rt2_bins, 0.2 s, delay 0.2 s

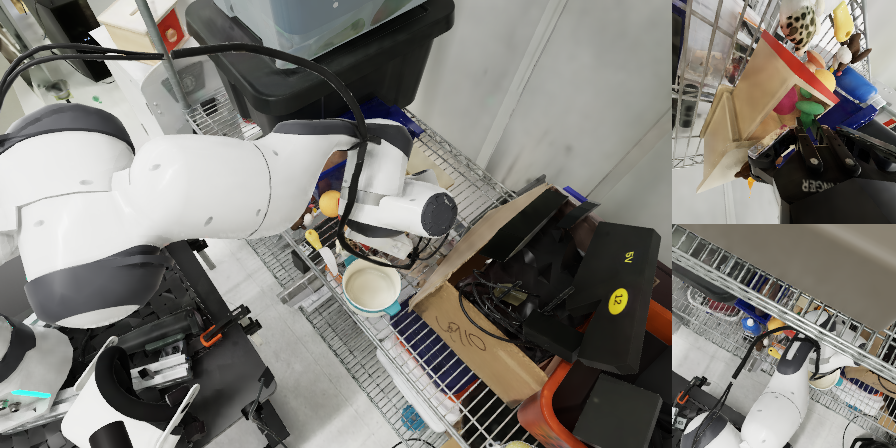R 734 -44 100, 16 67 -72, -64 63 44, 21. Camera 367 -444 855, 30 42 -86, 81 -58 0

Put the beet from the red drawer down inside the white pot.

0 129 128 140 127 128 128 255
